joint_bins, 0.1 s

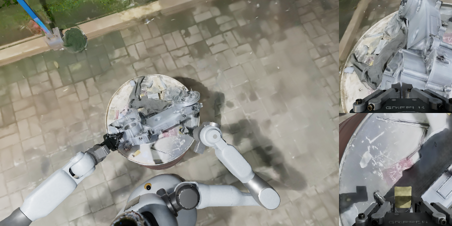R joints -148 30 127 134 5 30 -74, 280 -380 146, 42 21 -88, 62 65 45, 25. L joints 113 55 -87 -119 -91 27 9, 415 -97 225, 31 -64 -70, -93 -5 -37, 4. Camera 105 -193 1386, 23 -14 -96, -50 -86 0

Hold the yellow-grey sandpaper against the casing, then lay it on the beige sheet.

117 103 144 115 140 115 111 45 125 132 133 129 125 122 127 10
